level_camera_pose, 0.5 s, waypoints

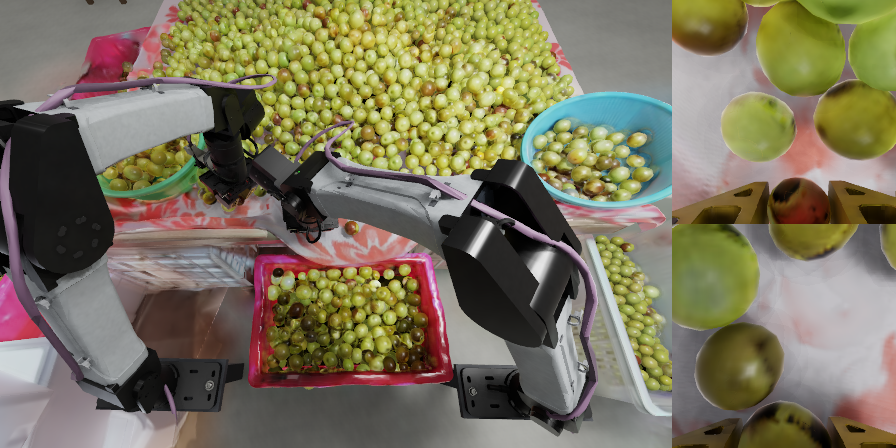R -62 547 260, -8 96 27, 99 5 12, 32. L -222 527 306, -18 98 -9, 63 18 75, 22. Camera 940, -1 91 42, 100 2 0
R484637315492596527599505512032 L444632327482598491563518575022

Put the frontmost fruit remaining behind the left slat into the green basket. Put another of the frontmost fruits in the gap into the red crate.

R485626313492596527599505512029 L445621326483598491563518576020
